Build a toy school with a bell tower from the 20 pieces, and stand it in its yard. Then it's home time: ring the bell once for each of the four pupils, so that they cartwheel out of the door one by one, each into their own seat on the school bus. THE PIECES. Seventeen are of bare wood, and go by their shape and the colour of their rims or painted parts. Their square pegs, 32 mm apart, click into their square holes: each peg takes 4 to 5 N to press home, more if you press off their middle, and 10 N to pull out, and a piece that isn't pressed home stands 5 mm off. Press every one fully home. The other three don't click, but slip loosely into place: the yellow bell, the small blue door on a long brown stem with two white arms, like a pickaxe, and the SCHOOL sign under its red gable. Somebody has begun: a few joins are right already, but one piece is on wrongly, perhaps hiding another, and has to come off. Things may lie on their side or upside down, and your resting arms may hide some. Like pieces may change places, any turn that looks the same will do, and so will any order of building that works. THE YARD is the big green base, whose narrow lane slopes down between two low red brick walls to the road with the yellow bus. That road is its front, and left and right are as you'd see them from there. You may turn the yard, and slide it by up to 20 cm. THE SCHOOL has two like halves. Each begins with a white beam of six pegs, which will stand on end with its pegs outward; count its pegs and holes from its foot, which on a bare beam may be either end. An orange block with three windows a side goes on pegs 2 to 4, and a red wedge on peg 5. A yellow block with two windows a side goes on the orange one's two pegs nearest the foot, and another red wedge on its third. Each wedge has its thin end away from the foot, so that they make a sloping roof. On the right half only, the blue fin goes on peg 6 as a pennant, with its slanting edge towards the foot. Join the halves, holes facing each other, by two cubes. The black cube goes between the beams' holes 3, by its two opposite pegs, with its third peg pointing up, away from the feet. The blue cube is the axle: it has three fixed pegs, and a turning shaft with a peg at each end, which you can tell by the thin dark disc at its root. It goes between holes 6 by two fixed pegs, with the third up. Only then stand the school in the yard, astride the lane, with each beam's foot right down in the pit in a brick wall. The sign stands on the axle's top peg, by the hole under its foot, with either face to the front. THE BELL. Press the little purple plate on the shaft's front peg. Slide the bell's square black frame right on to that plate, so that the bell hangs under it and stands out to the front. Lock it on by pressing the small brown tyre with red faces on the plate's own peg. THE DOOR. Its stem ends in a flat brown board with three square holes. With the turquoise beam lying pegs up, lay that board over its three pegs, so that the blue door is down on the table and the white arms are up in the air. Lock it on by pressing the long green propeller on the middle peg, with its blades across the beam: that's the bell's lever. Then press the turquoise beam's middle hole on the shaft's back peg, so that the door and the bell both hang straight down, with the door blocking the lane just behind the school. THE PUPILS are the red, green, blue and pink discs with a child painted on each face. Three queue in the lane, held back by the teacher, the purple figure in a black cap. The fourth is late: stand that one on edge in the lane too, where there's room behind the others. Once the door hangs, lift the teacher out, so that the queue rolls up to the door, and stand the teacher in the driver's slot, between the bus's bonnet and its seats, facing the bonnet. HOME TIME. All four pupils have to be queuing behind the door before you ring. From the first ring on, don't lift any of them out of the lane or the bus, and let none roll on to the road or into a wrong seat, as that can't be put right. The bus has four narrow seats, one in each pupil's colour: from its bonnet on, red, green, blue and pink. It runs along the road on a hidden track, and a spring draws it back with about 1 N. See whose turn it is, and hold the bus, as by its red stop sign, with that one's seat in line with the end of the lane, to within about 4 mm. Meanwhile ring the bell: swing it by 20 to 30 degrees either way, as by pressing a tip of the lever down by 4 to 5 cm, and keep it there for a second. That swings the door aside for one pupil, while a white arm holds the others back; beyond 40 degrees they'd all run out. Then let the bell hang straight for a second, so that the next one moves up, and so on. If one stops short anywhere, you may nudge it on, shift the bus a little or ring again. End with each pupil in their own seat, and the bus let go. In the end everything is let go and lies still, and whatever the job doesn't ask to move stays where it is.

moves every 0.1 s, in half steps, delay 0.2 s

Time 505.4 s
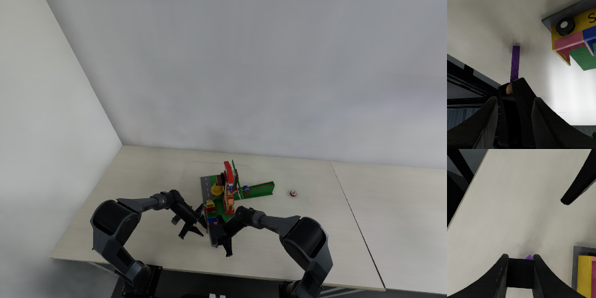C546 R498714314451586485474501596018 L488705322561570463551500586030

R506502500
R504502500
R504502498
R504502498
R504502498
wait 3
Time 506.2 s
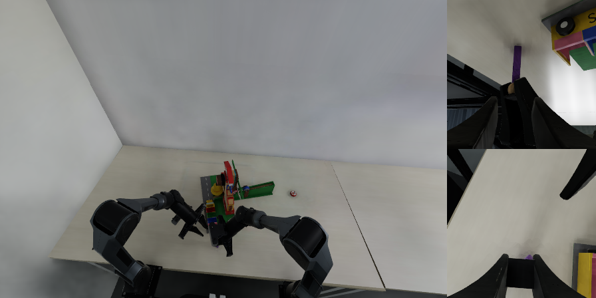C546 R499715314451586485474502597018 L488705322561570463551500586030

hold
R500500500500500500522
R500500500500500500522
R500500500500500500517
hold
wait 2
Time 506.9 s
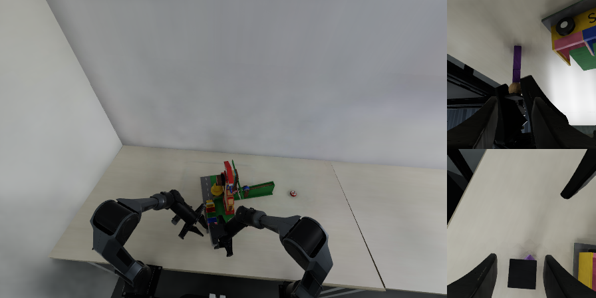C546 R499715314451586485474502597039 L488705322561570463551500586030

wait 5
R510478503
R523458506
R543446513506500498500 L510508495
R559442516510496495500 L517516491
R561450516512496493500 L521522488500498500500
R571464517513494487506 L521528488
